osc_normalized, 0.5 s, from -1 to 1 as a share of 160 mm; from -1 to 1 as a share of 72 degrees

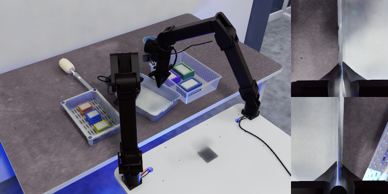R 339 -67 49, -6 20 -98, 23 -95 -21, 2. L 301 105 54, 3 -20 -98, 23 -95 21, 2. Camera -592 658 955, 63 -44 -64, -57 -82 0

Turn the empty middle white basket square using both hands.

[-0.092, -0.009, 0.005, 0.002, -0.002, -0.138, 1.00, 0.096, 0.013, 0.001, -0.005, 0.000, -0.137, 1.00]
